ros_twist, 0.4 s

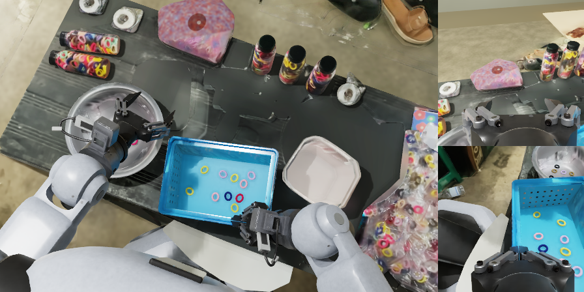R 222 -36 164, -6 53 -85, 98 20 6, 2. L 408 213 227, 79 -13 -60, -15 -99 1, 90. Camera 145 -35 1260, 21 8 -98, 35 -94 0

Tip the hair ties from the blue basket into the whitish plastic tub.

right_twist: {linear: {x: 0.063, y: -0.112, z: 0.151}, angular: {x: -0.50, y: -0.39, z: 0.33}}
right_gripper: {position: 0.000}
left_twist: {linear: {x: 0.000, y: 0.000, z: 0.000}, angular: {x: 0.00, y: 0.00, z: 0.00}}
left_gripper: {position: 0.090}
